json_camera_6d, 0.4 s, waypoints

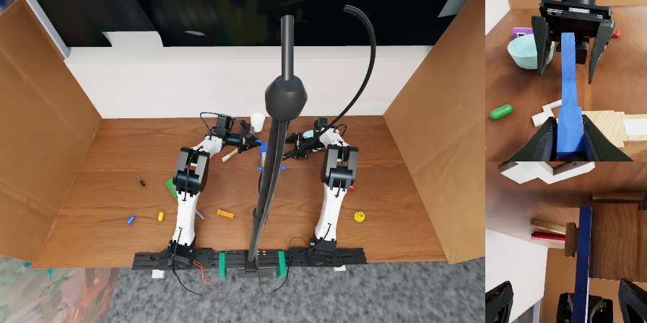R 199 -62 1113, -83 15 53, -13 88 -46, 68. L 71 -83 1060, 96 11 25, 5 84 -55, 14. Camera 995, 1 -55 -84
{"right": {"position": [0.199, -0.062, 1.113], "rotation": [0.534, 0.458, 0.711, -0.134, 0.875, -0.464], "gripper": 0.068}, "left": {"position": [0.071, -0.083, 1.060], "rotation": [0.272, -0.539, -0.797, 0.048, 0.835, -0.548], "gripper": 0.014}}

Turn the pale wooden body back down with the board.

{"right": {"position": [0.200, -0.061, 1.112], "rotation": [0.542, 0.434, 0.720, -0.118, 0.887, -0.447], "gripper": 0.065}, "left": {"position": [0.069, -0.084, 1.059], "rotation": [0.270, -0.533, -0.802, 0.046, 0.839, -0.542], "gripper": 0.027}}
